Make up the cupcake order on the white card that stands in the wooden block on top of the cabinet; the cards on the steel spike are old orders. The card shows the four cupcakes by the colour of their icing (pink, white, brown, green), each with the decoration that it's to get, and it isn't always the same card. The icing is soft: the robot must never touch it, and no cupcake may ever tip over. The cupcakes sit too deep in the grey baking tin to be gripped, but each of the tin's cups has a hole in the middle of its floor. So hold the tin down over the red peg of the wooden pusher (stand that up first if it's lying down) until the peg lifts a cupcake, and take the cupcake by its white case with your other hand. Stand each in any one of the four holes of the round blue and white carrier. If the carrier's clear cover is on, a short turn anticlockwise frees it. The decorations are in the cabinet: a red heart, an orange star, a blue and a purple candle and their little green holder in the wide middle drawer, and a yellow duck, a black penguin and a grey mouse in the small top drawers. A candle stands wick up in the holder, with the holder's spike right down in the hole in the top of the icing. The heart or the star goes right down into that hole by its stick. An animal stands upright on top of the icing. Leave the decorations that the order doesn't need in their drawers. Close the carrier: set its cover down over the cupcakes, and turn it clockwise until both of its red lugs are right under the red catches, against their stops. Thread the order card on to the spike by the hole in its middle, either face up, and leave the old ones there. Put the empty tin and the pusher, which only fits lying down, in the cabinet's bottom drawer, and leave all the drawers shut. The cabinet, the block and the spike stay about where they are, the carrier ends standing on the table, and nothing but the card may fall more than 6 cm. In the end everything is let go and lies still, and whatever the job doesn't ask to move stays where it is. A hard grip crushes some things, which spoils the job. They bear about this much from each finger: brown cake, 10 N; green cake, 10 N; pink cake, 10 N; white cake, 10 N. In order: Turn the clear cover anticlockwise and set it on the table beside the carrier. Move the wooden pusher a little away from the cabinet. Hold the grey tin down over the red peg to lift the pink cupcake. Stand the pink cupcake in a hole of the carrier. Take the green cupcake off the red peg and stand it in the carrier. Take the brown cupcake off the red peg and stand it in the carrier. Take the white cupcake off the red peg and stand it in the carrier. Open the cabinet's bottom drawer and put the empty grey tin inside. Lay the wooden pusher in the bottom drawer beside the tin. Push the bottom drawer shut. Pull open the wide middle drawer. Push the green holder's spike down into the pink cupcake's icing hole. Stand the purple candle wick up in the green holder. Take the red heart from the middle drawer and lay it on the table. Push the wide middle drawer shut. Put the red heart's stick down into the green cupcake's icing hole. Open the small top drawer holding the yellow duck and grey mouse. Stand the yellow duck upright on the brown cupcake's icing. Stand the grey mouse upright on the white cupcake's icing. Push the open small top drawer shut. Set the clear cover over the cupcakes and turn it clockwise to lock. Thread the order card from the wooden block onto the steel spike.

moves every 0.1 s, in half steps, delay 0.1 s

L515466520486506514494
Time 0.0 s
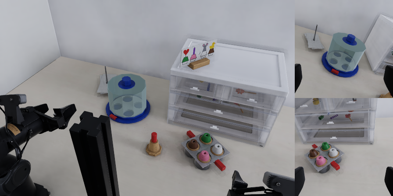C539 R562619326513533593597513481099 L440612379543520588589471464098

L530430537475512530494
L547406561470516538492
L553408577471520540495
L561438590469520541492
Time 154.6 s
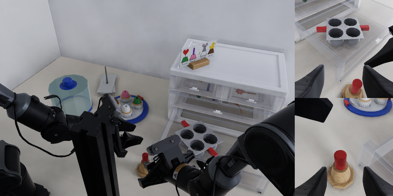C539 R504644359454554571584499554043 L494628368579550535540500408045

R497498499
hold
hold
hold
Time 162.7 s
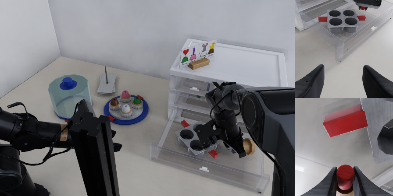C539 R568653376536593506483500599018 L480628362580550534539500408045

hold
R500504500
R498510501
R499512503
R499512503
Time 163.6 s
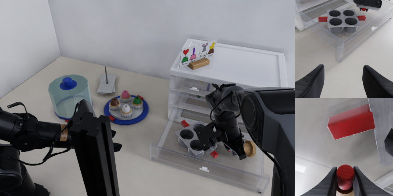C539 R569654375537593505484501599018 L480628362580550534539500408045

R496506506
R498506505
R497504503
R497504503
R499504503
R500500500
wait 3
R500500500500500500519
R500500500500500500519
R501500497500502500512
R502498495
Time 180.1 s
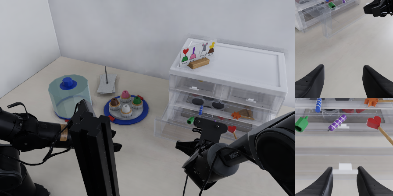C539 R546640367531557576593499463029 L480628362580550534539500408045

R492502464
R493500468
R496500474
R496500476
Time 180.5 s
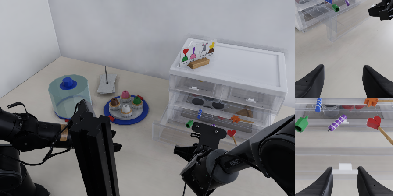C539 R544640363531557576593499463029 L480628362580550534539500408045

R496500476
R496500474
R498500479
R500500485
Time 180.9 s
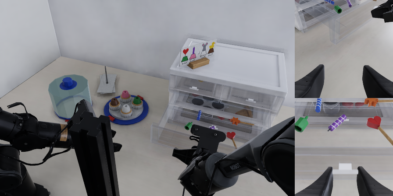C539 R543640361531557576593499463029 L480628362580550534539500408045

R502500488
R502500488
R502500488
R503500490
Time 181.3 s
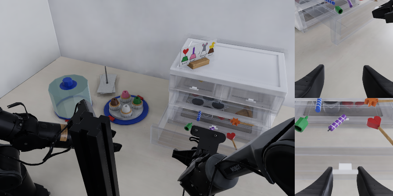C539 R543640360531557576593499463029 L480628362580550534539500408045

R502500495
hold
hold
hold
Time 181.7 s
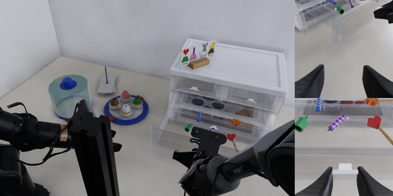C539 R543640359531557576593499463029 L480628362580550534539500408045

R500500500500500500519
R498500501500500500519
R500502500500500500512
R499506498
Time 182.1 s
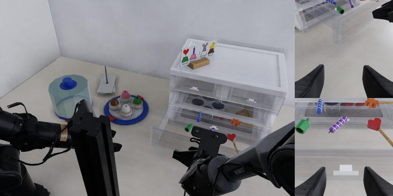C539 R543639359530557577593500464046 L480628362580550534539500408045

R499506498
R500506500
R500504500
R499504498
R500504500
R500504500
R500504500
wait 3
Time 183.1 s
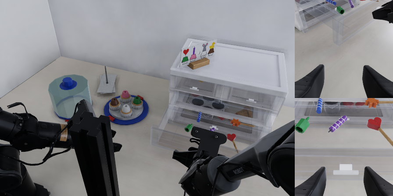C539 R543639359530557577593499464046 L480628362580550534539500408045

hold
R494472490502496504500 L538480513490496508500
R489442479505490507500 L573458526482494514500
R483426468513478516500 L605448539472490520500
R481426460515470522500 L614456542463488526500
R486454465514464523500 L616478545459482532500
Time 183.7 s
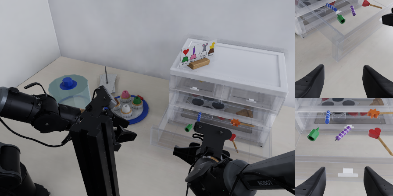C539 R542630357522554581595506470046 L492622367574559533543495410045

R488476475510458520500 L616492545461482536500
R493502483496458512500 L614500551464470539500
R495520489485460506500 L611504554469462541500
R493522483477460497500 L600514550478458541495
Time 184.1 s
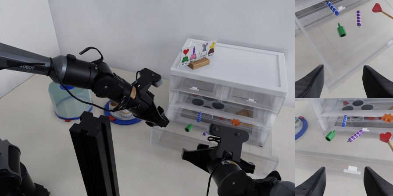C539 R541626354500552585598517490046 L513620376557578526556486418045

R493520473472460490500 L591524547484456539495
R498508464474462478500 L569540536489462537500
R506498463478464472500 L552550526490468532500
R512494467485474474500 L529548514493478525500
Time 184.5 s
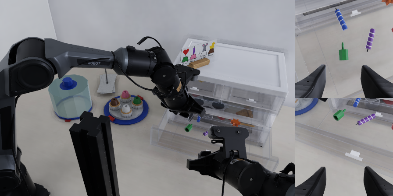C539 R541630349486565575599511510046 L529625384532590528575494434041

R515494474490484476500 L515542505494486518500
R514494486495496487500 L504522500497494510500
R509490496 L502506499
R503488501 L502496499
